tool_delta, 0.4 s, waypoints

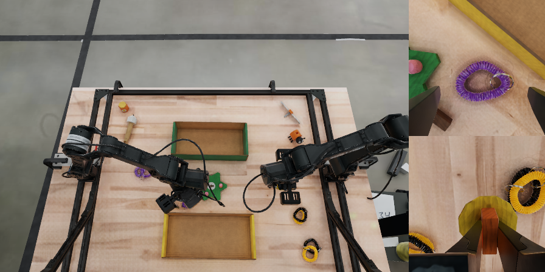R 265 966 253, -1 100 1, 1 0 100, 12. L -76 1010 203, 16 96 -22, -78 -1 -62, 79. Camera 1047, -1 91 41, 100 1 0

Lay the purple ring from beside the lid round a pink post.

R500500500500500500488 L499500520500500500501
